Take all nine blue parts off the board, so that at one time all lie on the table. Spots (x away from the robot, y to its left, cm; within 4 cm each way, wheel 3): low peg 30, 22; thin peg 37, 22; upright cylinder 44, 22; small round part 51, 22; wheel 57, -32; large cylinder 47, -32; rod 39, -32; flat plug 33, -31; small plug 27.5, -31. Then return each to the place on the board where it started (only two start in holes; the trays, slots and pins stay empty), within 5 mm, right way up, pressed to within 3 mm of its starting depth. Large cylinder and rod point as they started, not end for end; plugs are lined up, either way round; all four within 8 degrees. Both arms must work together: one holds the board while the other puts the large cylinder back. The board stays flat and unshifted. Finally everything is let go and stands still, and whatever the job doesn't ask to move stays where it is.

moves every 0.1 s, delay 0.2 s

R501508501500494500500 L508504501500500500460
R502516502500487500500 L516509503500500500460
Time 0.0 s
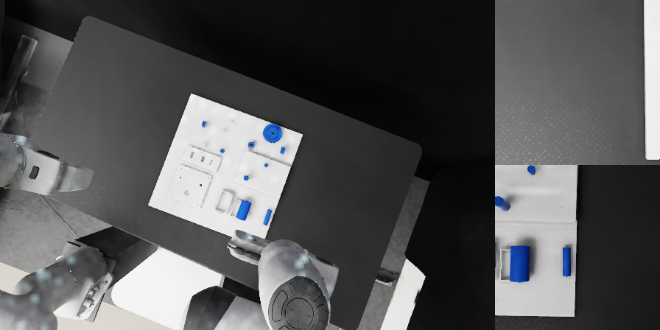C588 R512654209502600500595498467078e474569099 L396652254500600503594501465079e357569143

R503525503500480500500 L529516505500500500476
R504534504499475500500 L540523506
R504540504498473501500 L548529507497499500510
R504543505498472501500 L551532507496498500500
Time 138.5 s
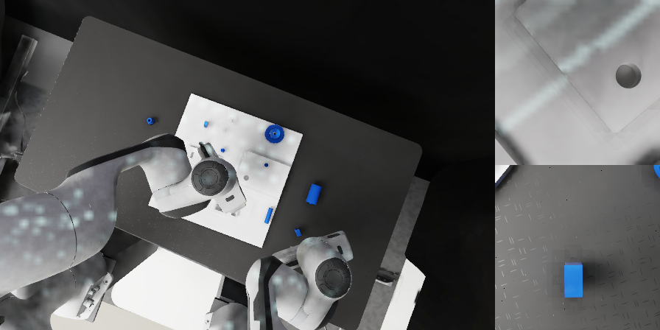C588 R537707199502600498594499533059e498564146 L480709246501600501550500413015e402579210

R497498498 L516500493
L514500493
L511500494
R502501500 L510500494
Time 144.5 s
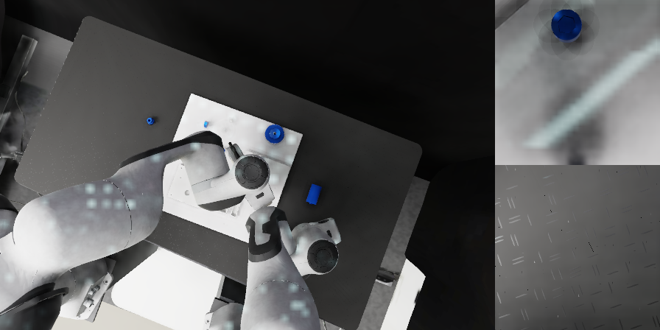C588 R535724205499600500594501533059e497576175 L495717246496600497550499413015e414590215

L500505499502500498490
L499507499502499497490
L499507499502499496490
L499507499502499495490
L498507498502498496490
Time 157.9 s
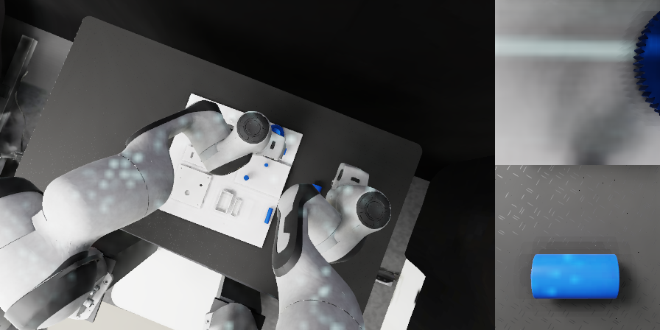C588 R554705232500600500534500594076e500573170 L499720272500600500594500466014e419600220

hold
L500503499
L499505499
L499506499
L499507499
L499504500
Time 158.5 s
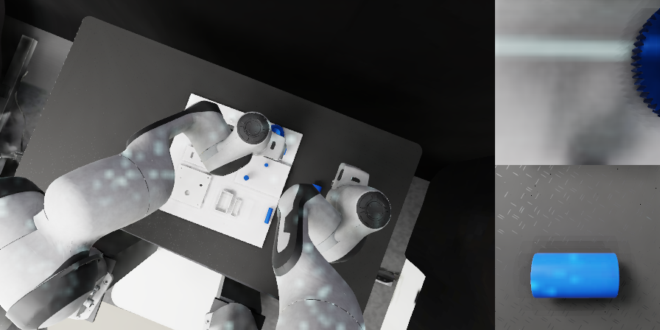C588 R554705232500600500534500594076e500573170 L499721272500600500594500466014e419600220

L499502500
hold
hold
hold
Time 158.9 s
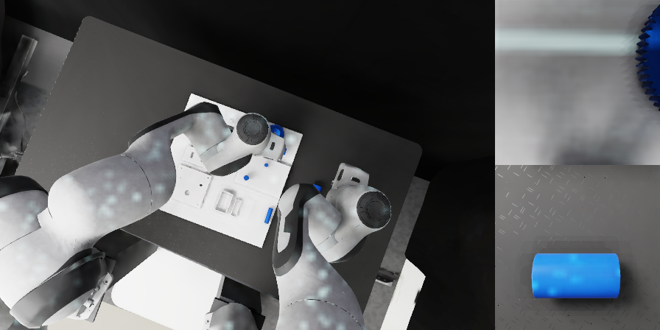C588 R554705232500600500534500594076e500573170 L499723271500600500594500466014e420601221

R496504502 L499499501500500500524
R492509505 L499499500500500500524
R488514507 L499499500500500500523
R485519510
R485522511 L498491499
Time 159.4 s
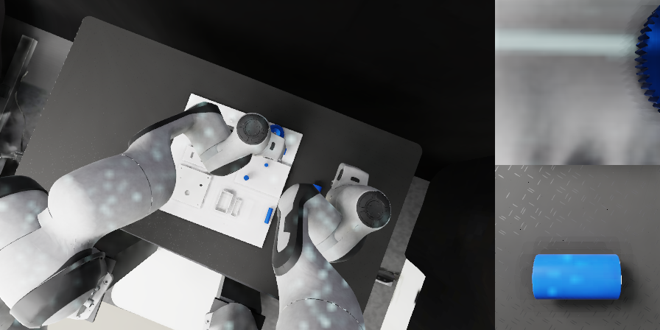C588 R554706232499600499534501594076e500574170 L499723271500600500594500466037e420601221

R487524512 L496483498
R490525510 L490473502
R493526509 L484464505
R496525507 L471468511
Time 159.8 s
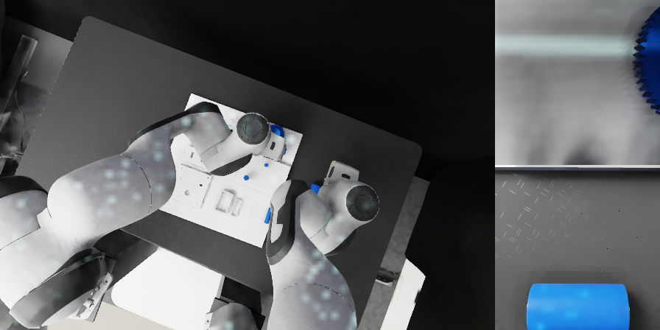C588 R550710233498600498534502594076e500575173 L499722272500600500594500466039e420601221

R499525506 L459476514
R500524504 L450488516
R501525502 L447497516497502501500
R501520500 L451505513498502501491
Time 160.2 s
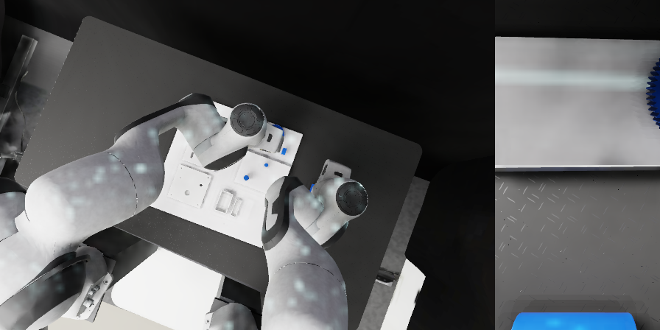C588 R547718235499600498535503594076e501579179 L495715277501600502595500468039e416597221

R501516498502498499500 L459509509498502500491
R501510498502498499500 L469508504
R501505500503498499500 L479510499499503499500
R501502501503498499500 L486511497499503499500
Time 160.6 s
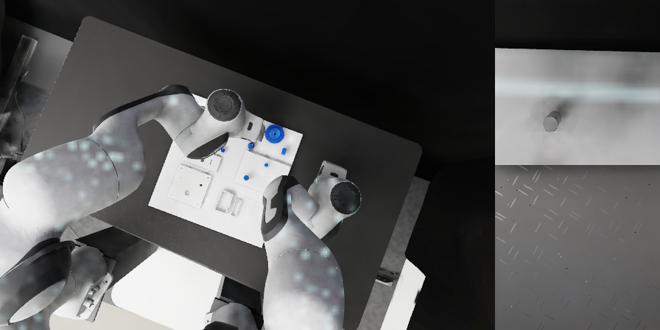C588 R547723234499600497536503593076e502583183 L483717284499600501595501468027e411595223

R501501502503498499500 L490512496
R502501501503498499500 L492512496
R502501501503498499500 L494512497
R501501500503498500500 L494512498
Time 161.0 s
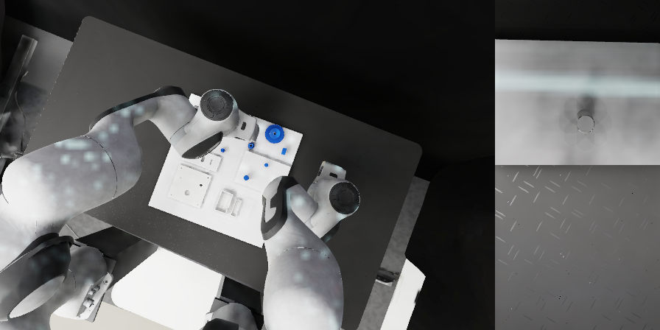C588 R547724234499600497536503593076e502583183 L480720284500600501595501468028e410595224

L494510498
R500501498 L495507499499502500494
R499500498 L495504499499502500494
R498500498 L496502499
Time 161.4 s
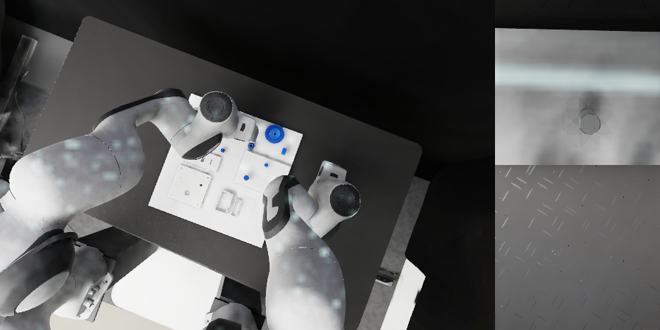C588 R547724234499600499534501594076e503583183 L479723284500600501595500468028e411597225

R498499499 L498501498
R498499499 L498501498
L498501498
L498501498
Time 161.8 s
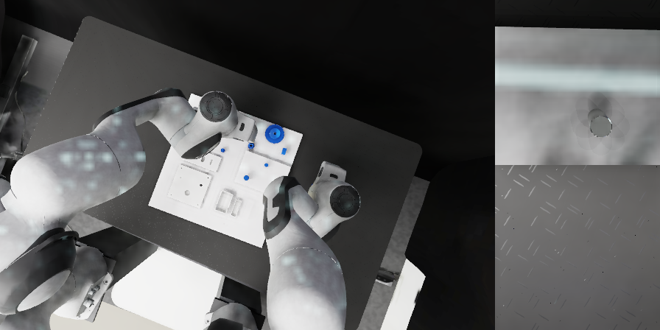C588 R547725234499600500534500594076e503583183 L478723284499600501595501467020e411597225

L498501498
L499501498
L499500498499500499496
hold
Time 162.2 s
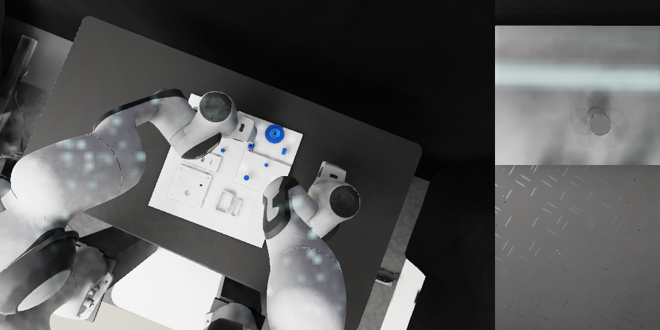C588 R547725234499600500534501594076e503583183 L478724284499600501594501466020e411597225

hold
hold
hold
hold
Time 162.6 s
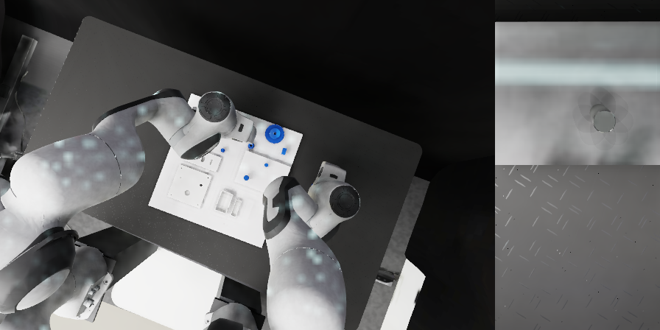C588 R547725234499600500534501594076e503583183 L478724284500600500594500465013e411597226

hold
hold
hold
hold
hold
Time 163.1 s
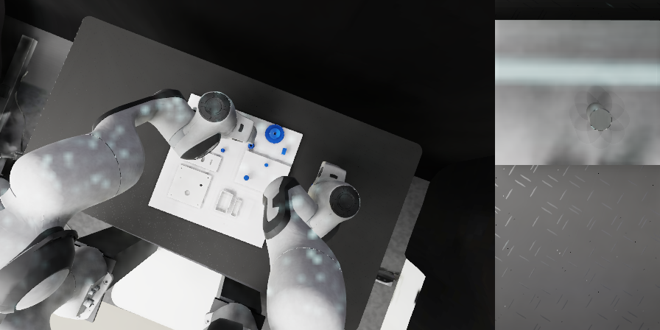C588 R547725234499600500534501594076e503583183 L478724284500600500594500466013e411597226

hold
hold
hold
hold
hold
